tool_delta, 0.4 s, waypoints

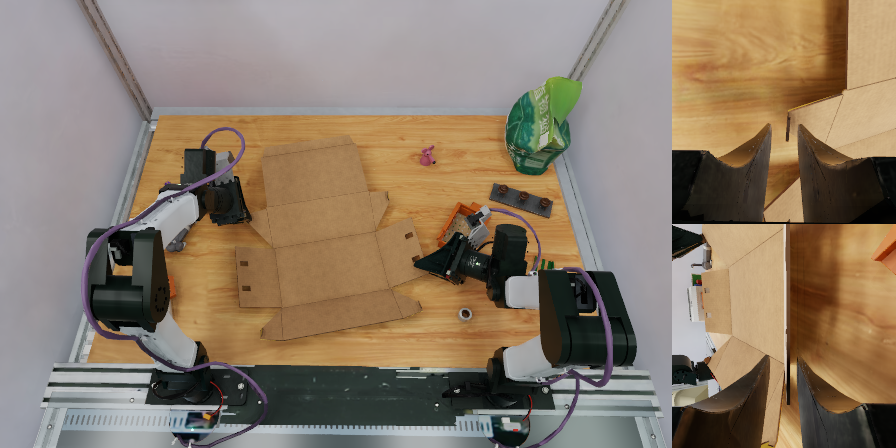R 182 908 417, -76 39 51, 50 86 8, 23. L -229 900 542, 26 82 50, 95 -32 2, 19. Camera 956, -1 87 50, 100 1 0

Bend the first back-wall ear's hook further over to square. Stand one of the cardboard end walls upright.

R500500500500500500501 L501503499498500502501
